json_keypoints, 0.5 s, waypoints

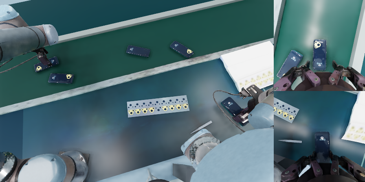R 285 -424 48, 0 0 -100, 61 -79 0, 58. L 542 565 22, 0 -1 -100, 85 53 -1, 88. Camera 74 -1 748, 39 6 -92, 8 -100 -3
{"right": {"points": [284.7, -424.9, 168.5, 261.2, -393.6, 48.6, 308.3, -455.2, 48.4]}, "left": {"points": [542.6, 565.9, 141.9, 587.9, 593.4, 21.5, 496.4, 536.7, 22.3]}}

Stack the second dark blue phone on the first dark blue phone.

{"right": {"points": [412.0, -278.2, 203.9, 395.2, -265.0, 83.9, 428.7, -290.3, 83.8]}, "left": {"points": [542.6, 565.9, 141.6, 587.8, 593.3, 21.2, 496.3, 536.7, 22.0]}}
